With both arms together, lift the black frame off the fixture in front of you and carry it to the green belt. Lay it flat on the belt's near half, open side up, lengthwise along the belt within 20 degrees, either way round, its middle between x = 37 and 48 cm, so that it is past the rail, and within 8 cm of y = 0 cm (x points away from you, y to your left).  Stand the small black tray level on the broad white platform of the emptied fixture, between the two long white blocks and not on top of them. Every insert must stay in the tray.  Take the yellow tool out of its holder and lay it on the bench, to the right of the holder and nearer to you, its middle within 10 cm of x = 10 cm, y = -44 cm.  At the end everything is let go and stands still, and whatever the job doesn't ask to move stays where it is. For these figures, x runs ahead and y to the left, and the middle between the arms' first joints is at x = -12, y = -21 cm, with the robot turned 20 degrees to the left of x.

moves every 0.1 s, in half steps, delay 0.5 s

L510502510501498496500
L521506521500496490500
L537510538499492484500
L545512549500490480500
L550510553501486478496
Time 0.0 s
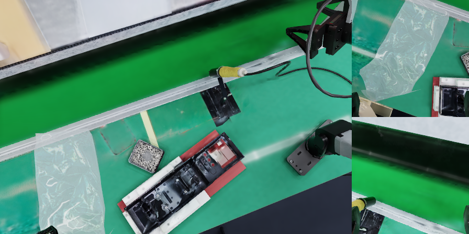C575 R566614337444554562575501566098 L434614221470588537575498566098

L549506555503482477500
L550502556503480477495
L549498558504478478500
L551498559504478478500
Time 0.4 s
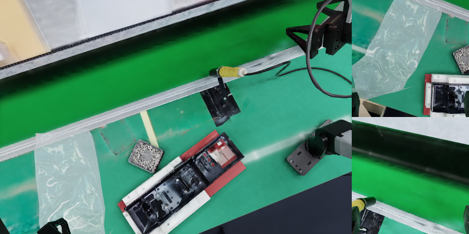C575 R566614337444554562575501566098 L439616225477590536576493565098

L552498560505478476500
L554500561504480475500
L556500562505480474500
L557498564506482472495
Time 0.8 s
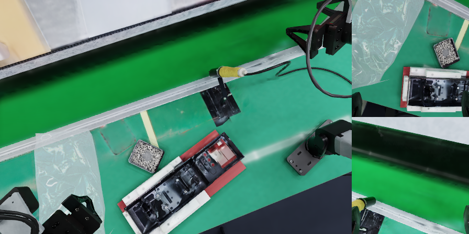C575 R566614337444554562575501566098 L449620234489594533571484568093

L560498566506482472495
L562496567507482470495
L562498570509484472500
L562498570507484470500
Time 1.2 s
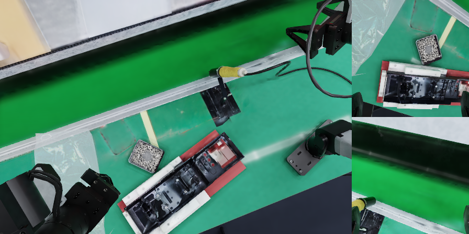C575 R566614337444554562575501566098 L458622244497595531564478574093

L562496570507484470500
L562496570507484470500
L564496568506484469500
L566496568506484469494
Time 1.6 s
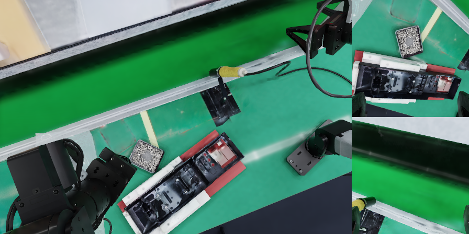C575 R566614337444554562575501566098 L467625253508595530555470578086

L567496571506486469494
L566498568504486468495
L566498568504486468500
L566498568504486468500
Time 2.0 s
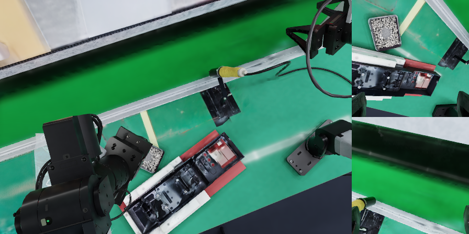C575 R566614337444554562575501566098 L476628263519593532545463581086

L568496566504486468500
L569496565503488467500
L569496565503488467500
L569496565501488468495
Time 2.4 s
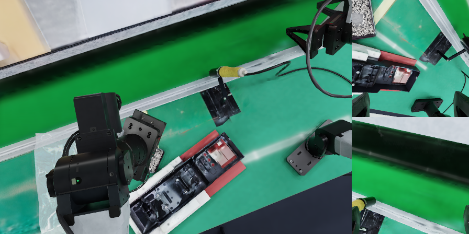C575 R566614337444554562575501566098 L486630273529590534534457584079

L569498565501488468495
L569498565501488468500
L570498563501488468500
L568500562500490470500
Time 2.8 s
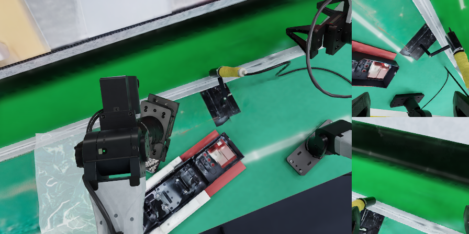C575 R566614337444554562575501566098 L495633283539585537523453585078

L570500560499490469500
L568500562499490469495
L565500557500490470495
L550494540500494477500
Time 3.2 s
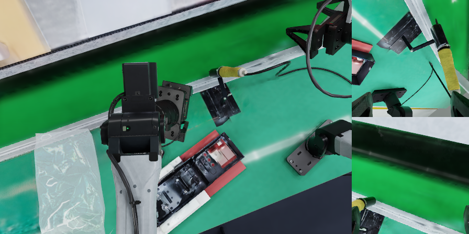C575 R566614337444554562575501566098 L505636294547578540511450586074

L543494533497494480500
L537492533501496483500
L538490536502496484500
L535492529501498486500
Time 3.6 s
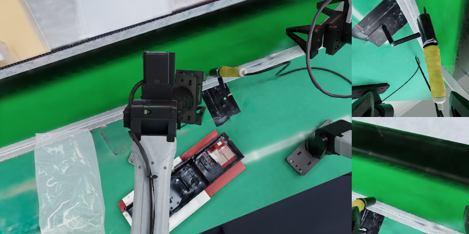C575 R566614337444554562575501566098 L515639304555572543500448586070

L529488525502500487500
L527488521504500488500
L524486521504500488500
L525488519503500490500
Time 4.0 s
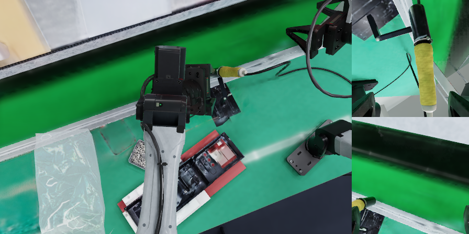C575 R566614337444554562575501566098 L520641309559568545493450586069

L527494518502502491500
L525492519503502492500
L522486517503502492500
L518482513505502494500
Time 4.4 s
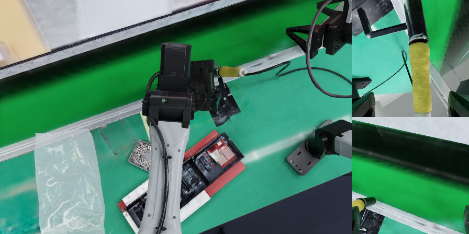C575 R566614337444554562575501566098 L523641312561565546489450586069

L514482511505502494500
L513484510506502495500
L511484508506504495500
L512486507504504495500
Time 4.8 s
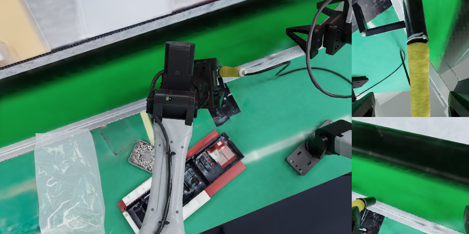C575 R566614337444554562575501566098 L525643313562564545487452587069

L512488504
L508492503
L504498501
hold
